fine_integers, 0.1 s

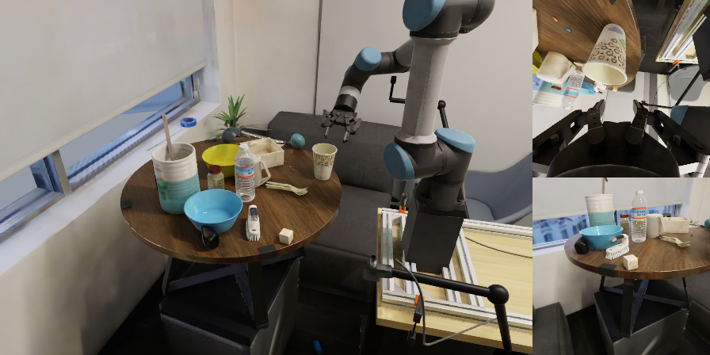R 353 -78 170, 16 84 -52, -99 10 -13, 55. Camera 313 1155 733, 19 -84 -51, -97 -22 0
35317,-7840,16984,-15346,15880,7182,5520

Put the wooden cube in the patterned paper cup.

35833,-6625,17935,-17355,15708,7229,5006
